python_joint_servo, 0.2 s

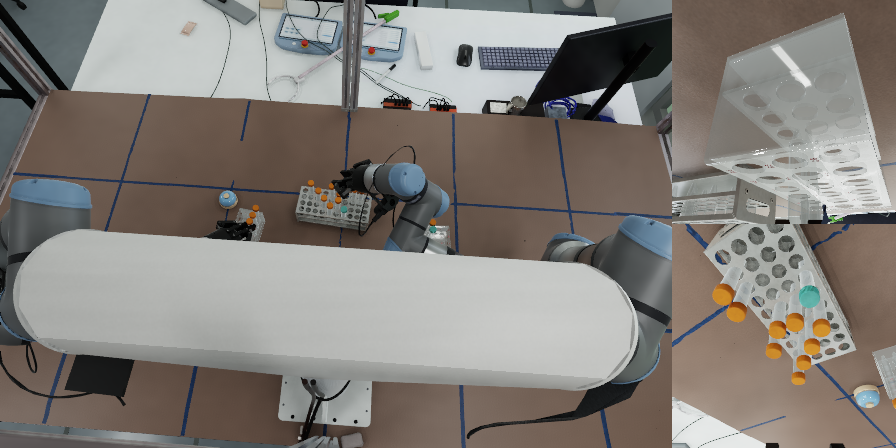R joints 35 -52 103 -58 100 202, 505 3 275, 40 55 -73, -81 58 -1, 36. L joints -17 -89 -99 -170 -62 -218, 412 286 104, 69 -47 -55, 55 83 -2, 15. Camera -151 -27 1394, 42 3 -91, 7 -100 0
right.servo_j([0.604, -0.903, 1.792, -1.011, 1.737, 3.517])
right.gripper.move(0.036)
left.servo_j([-0.293, -1.559, -1.726, -2.969, -1.076, -3.807])
left.gripper.move(0.015)

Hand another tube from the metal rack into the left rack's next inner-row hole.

right.servo_j([0.555, -0.991, 1.737, -0.653, 1.596, 3.538])
left.servo_j([-0.300, -1.564, -1.728, -2.940, -1.095, -3.814])
left.gripper.move(0.000)
